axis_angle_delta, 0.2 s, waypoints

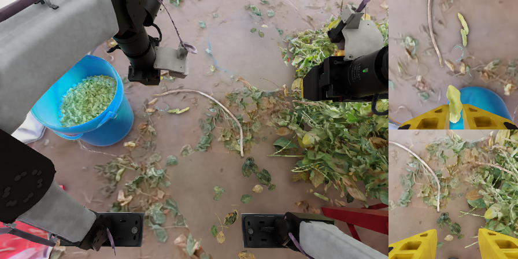R 280 -250 344, 36 2 -93, 3 -100 -1, 37. L 384 107 243, 19 -5 -98, -98 0 -19, 11. Camera 79 -2 648, 35 0 -93, 1 -100 0

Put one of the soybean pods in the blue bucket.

right position: 0.0 0.0 0.0; gripper: 3.8
left position: -0.5 -0.1 -0.8; rotation: 0.00 1.00 -0.02 2.7; gripper: 0.9
